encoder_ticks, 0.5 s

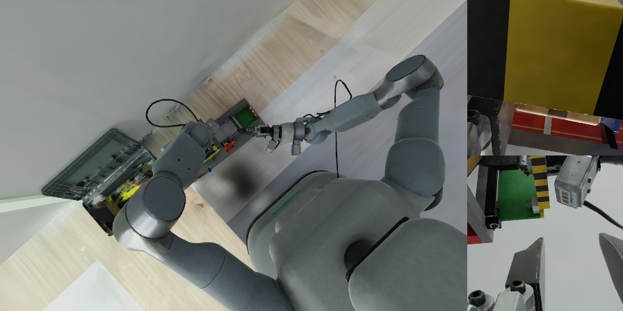R joints -21 32 -80 101 -34 -19 50, 389 -56 324, 70 72 1, 0 -1 100, 34. L joints -43 -83 123 -88 -84 32 16, 465 107 226, 6 8 -99, -100 -7 -7, 49. Camera 294 68 1283, 4 -4 -100, -68 -74 0
1813,2417,1134,3202,1664,1830,2620,34,1559,1105,3449,1048,1092,2416,2233,49

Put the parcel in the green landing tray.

1813,2417,1134,3202,1664,1830,2620,35,1559,1100,3448,1046,1089,2423,2228,64
